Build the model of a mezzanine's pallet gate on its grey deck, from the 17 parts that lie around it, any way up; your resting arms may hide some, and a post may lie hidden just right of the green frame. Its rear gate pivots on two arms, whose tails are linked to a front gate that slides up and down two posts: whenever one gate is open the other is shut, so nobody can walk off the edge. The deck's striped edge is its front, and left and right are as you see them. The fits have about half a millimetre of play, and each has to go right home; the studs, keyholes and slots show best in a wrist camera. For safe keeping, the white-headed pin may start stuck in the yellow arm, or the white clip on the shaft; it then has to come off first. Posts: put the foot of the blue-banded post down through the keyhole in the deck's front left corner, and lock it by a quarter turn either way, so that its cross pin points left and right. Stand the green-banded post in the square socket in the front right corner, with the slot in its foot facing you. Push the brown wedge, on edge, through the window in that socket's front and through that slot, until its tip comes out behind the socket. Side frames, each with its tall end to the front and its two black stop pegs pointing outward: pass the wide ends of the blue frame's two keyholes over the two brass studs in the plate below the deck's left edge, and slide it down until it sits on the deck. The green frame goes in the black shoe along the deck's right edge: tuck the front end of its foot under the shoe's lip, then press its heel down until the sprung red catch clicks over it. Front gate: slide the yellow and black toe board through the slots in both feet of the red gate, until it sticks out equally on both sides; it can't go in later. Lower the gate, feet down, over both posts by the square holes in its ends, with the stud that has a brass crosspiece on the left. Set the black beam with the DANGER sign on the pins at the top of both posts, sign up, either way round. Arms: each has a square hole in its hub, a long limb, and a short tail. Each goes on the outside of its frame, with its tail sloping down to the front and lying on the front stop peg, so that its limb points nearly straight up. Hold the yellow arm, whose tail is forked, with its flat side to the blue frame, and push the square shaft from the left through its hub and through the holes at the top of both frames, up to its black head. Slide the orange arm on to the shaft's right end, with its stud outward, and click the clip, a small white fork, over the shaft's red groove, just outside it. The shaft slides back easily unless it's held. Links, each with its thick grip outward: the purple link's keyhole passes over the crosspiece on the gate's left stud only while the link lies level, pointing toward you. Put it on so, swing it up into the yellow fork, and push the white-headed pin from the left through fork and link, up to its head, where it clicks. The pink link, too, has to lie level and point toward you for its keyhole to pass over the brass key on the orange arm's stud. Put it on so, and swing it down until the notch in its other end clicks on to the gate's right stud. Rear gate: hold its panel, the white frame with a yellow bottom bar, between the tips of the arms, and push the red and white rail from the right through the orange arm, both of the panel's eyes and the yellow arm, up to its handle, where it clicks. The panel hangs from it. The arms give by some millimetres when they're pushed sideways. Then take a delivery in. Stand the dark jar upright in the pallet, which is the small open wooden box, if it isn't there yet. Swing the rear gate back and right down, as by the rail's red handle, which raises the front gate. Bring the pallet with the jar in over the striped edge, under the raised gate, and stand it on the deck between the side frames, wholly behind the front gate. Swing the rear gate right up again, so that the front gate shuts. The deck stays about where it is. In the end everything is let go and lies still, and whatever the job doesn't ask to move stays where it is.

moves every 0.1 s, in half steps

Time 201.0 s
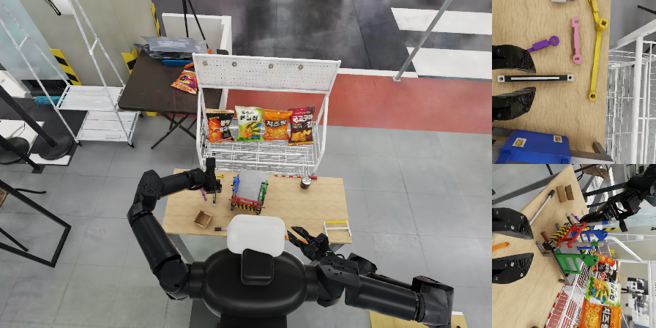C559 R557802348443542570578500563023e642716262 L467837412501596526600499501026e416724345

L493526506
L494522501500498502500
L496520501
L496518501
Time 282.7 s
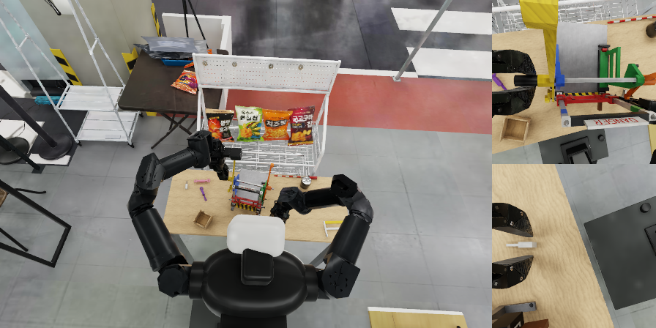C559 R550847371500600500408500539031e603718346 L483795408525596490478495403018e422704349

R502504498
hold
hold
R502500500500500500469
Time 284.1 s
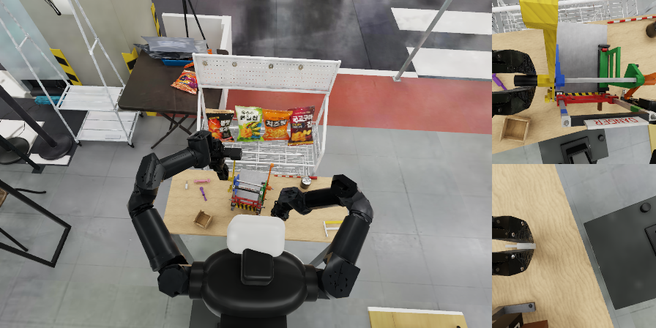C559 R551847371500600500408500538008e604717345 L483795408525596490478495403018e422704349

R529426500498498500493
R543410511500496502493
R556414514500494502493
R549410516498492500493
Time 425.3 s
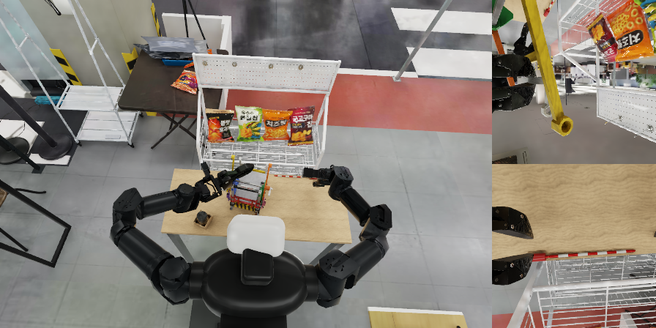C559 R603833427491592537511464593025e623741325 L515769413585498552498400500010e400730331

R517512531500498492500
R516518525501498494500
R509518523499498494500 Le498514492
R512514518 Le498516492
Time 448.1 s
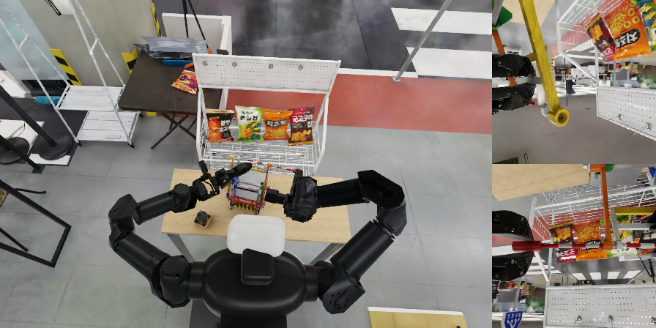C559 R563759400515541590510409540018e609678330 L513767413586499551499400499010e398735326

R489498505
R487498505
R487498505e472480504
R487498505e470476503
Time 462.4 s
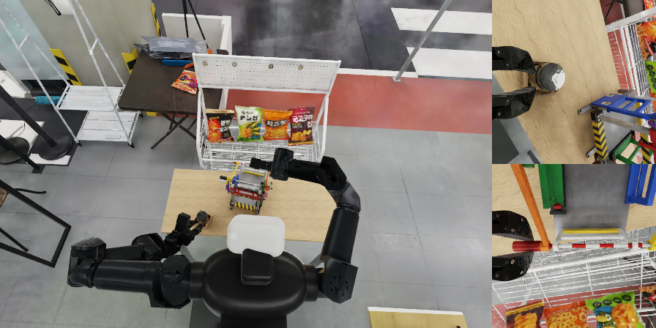C559 R546811429504590544522456587018e585705352 L450832364532571563590499455024e380722290

R495502497 L497496503500500500540
R496502499 L497494503500500500540
R496502499 L499502506500498500540
R495502497 L502510508500498500540
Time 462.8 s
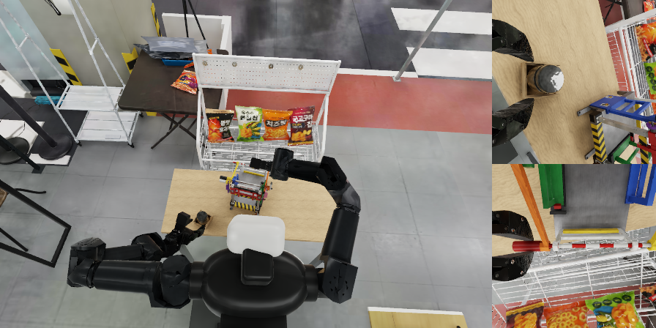C559 R546811429504590544522456587018e585705352 L450831366531571564590499456067e380723290

R495502497 L505522513500500500530
R496502499 L505532513500500500519
R496502499 L509538514500500500508
R495502497 L509540512
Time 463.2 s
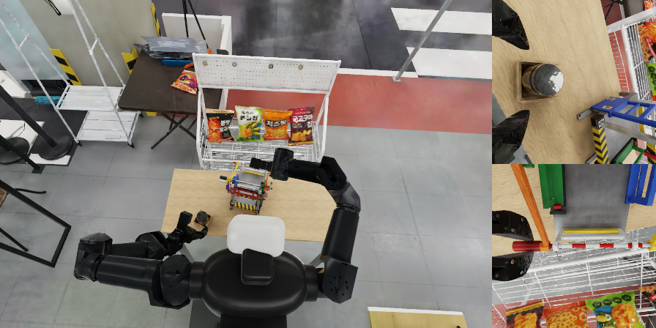C559 R546811429504590544522456587018e585705352 L451837369532570564590500456092e381727296

R495502497 L506528507
R496502499 L503522505
R496502499 L501522506
R495504497 L503522505
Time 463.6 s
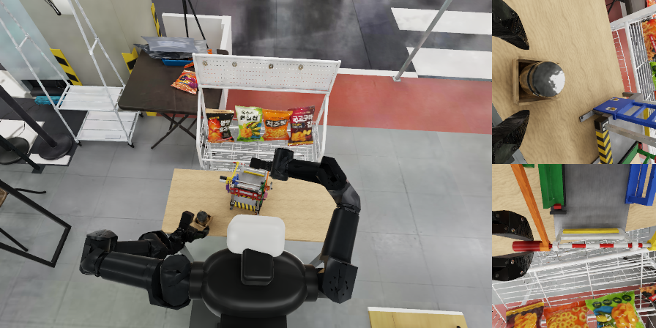C559 R546811429504590544522456587018e585705352 L452841371532570564590500456093e383730300

R495502497 L503518503
R495502497 L503514503
R496502499 L501514504
R496502499 L501514506
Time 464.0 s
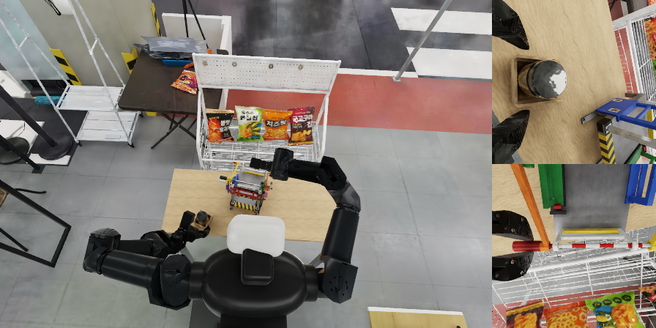C559 R546811429504590544522456587018e585705352 L452844372531570564590500456093e384732302

R495502497 L503516505
R495502497 L503510503
R496502499 L500504500
R496502499
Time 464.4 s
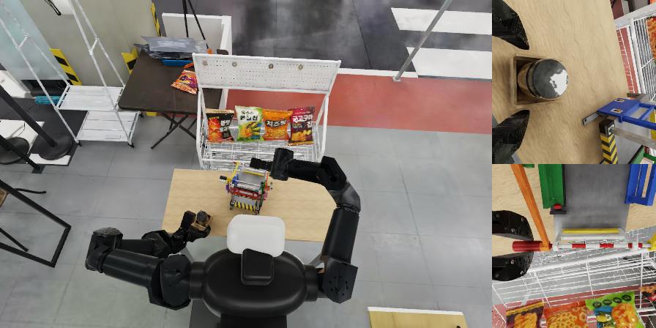C559 R546811429504590544522456587018e585705352 L453846372531570564590500456093e385733303

R495502497
R495502497
R496502499
R496502499
R495502497
R495502497
R496502499
R496502499
R495502497
R495502497
R496502499
R496502499
R495502497
R495502497
R496502499
R496502499
R495502497
R495502497
R496502499
R496502499
R495502497
R495502497
R496502499
R496502499 L500500500500500500460
R495502497 L500500500500500500460
R495502497 L500500500500500500460
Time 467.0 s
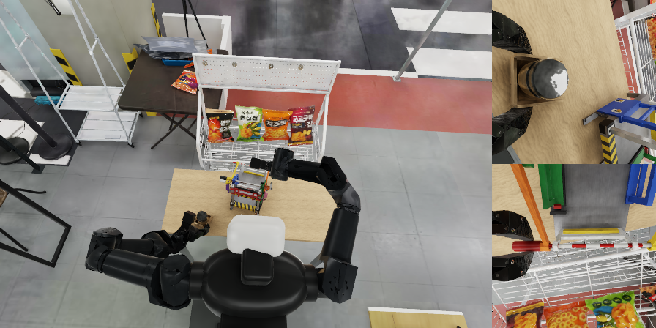C559 R546811429504590544522456587018e585705352 L453846372532570564590499456072e385734303

R496502499 L500500500500500500460
R496502499 L502500500500500500460
R495502497 L502500500500500500460
R495502497
R496502499
R496502499
R495502497
R495502497
R496502499
R496502499
R495502497
R495502497
R496502499
R496502499
R495502497
R495502497
R496502499
R496502499
R495502497
R495502497
R496502499
R496502499
R495502497
R495502497
R496502499
R496502499
R495502497
R495502497
R496502499
R496502499 L514466499500502500490
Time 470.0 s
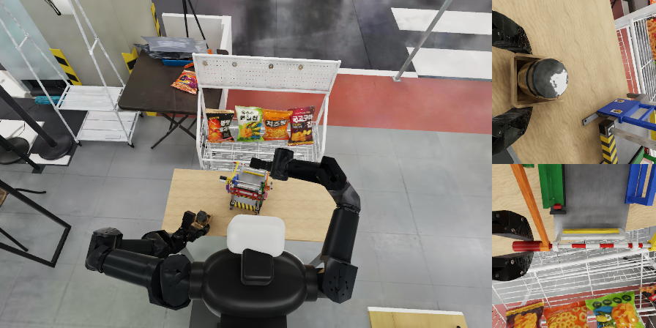C559 R546811429504590544522456587018e585705352 L453845372531571563590499456072e385733303

R495502497 L531434499500504500490
R495502497 L551436509502506500490
R496502499 L564460512504508499490
R496502499 L564478504502508498490
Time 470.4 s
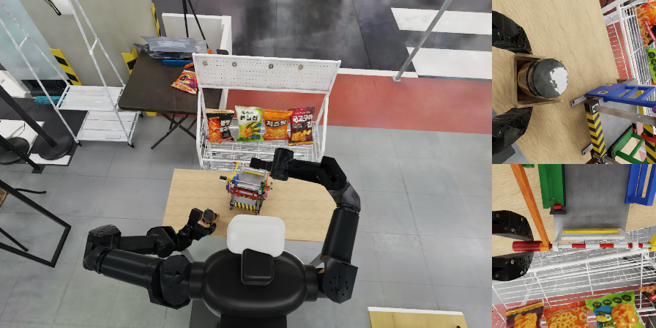C559 R546811429504590544522456587018e585705352 L464837371535571561587499452072e384731304

R495502497 L566480501500508498490
R495502497 L569480505502508500490
R496502499 L569476505502508500490
R496502499 L566478503502508500490
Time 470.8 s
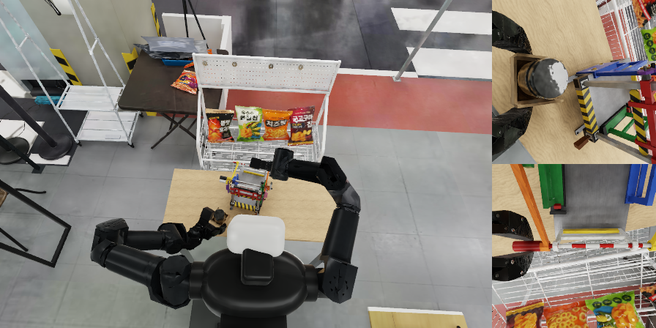C559 R546811429504590544522456587018e585705352 L476834370537571559585499447072e387733309

R495502497 L569478505502510498490
R495502497 L566480503502510498490
R496502499 L564480504502508500490
R496502499 L564480502502508500490
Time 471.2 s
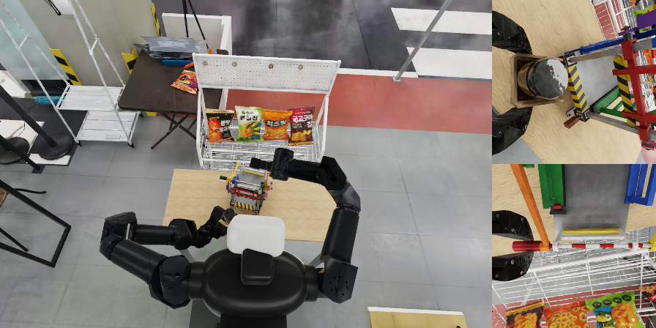C559 R546811429504590544522456587018e585705352 L488831370541571557582499442072e391736316

R495502497 L560480503502508498490
R495502497 L538486506e519500530
R496502499 L528488514e519496529
R496502499 L523492519502502502490
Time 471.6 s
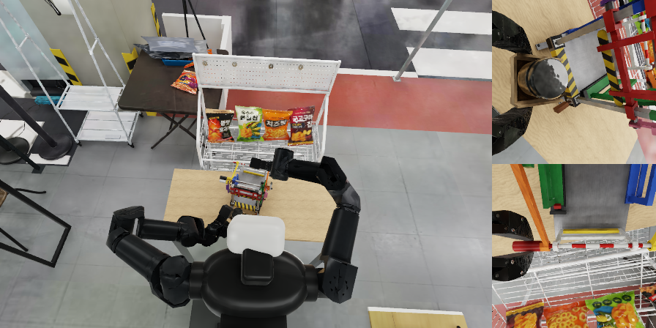C559 R546811429504590544522456587018e585705352 L499829370544571555579498439072e396737323

R495502497 L519492520
R495502497 L515492519500502500490
R496502499 L512494518
R496502499 L512492518
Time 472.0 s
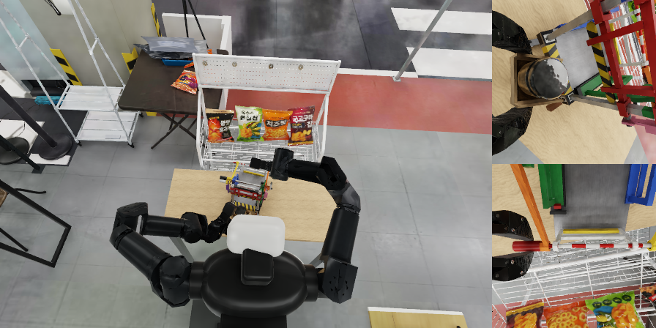C559 R546811429504590544522456587018e585705352 L502828373545571554578498438072e398737326

R495502497 L511494514
R495502497 L509494514502502500490
R496502499 L507494515
R496502499 L505494511
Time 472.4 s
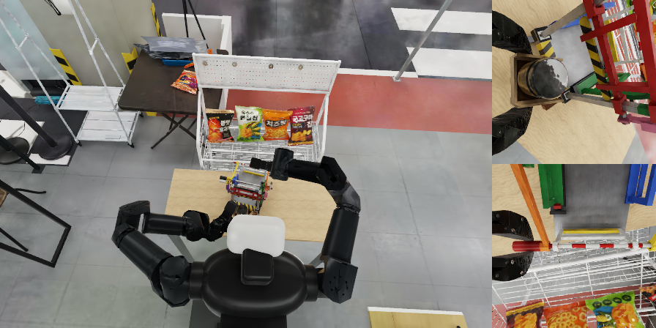C559 R546811429504590544522456587018e585705352 L504828374546571554577498437072e400737328

R495502497 L502496508
R495502497 L497498507
R496502499 L497498507
R496502499 L499498506
R495502497 L499498506
R495502497 L499496504
R496502499 L499496504
R496502499 L499496504
R495502497 L499498504
R495502497 L499498504
R496502499 L498498502
R496502499 L498498502
R495502497 L499498504
R495502497 L499498504
R496502499 L498498502
R496502499 L498498502
R495502497 L499498504
R495502497 L499498504
R496502499 L498498502
R496502499 L498498502
R495502497 L499498504
R495502497 L499498504
R495502497 L498498502
R496502499
R496502499 L502498518500486502490
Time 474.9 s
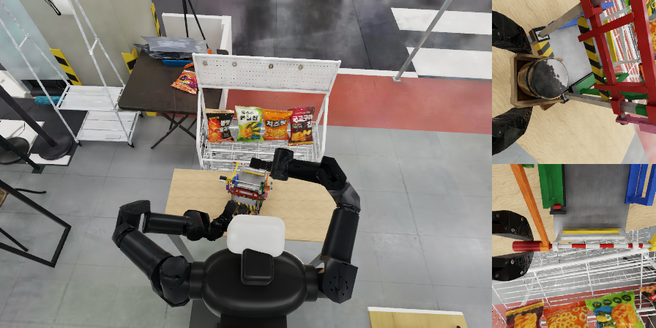C559 R546811429504590544522456587018e585705352 L504828375544571555579499439072e401738329

R498502498 L507496531500474502490
R495502497 L518494533500470500490
R495502497 L513496532500468500490
R498502498 L513498532500476498490
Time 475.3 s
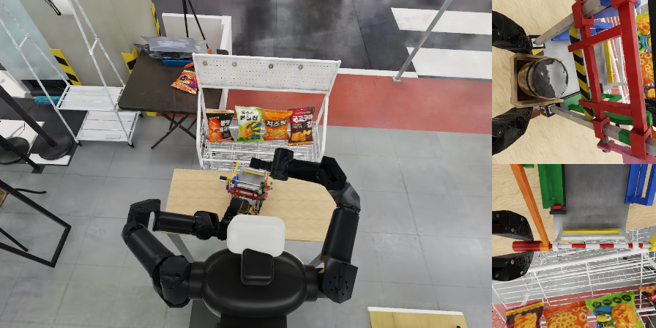C559 R546811429504590544522456587018e585705352 L506827382531572562590499456072e407743332

R498502498 L513500530500486498490
R498502498 L505500532500490500490
R498502498 L504498526500492500490
R498502498 L503498522500492500490
